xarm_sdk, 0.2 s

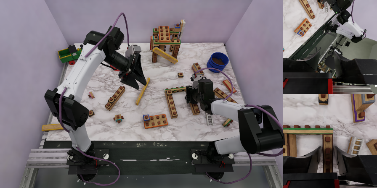R 331 -249 19, 71 10 -70, 16 -99 2, 49. L 244 48 299, -22 -80 -56, -12 -55 83, 50. Camera -107 49 848, 48 -1 -88, -1 -100 0
right.set_servo_cartesian([330.9, -249.2, 19.2, 178.6, -45.8, 9.9])
right.set_gripper_position(481)
left.set_servo_cartesian([244.2, 47.6, 298.8, 124.4, 1.1, -14.4])
left.set_gripper_position(487)

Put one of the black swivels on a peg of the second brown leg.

right.set_servo_cartesian([332.6, -250.2, 21.1, 178.4, -46.3, 9.5])
right.set_gripper_position(487)
left.set_servo_cartesian([244.3, 47.6, 298.8, 124.4, 1.1, -14.4])
left.set_gripper_position(489)
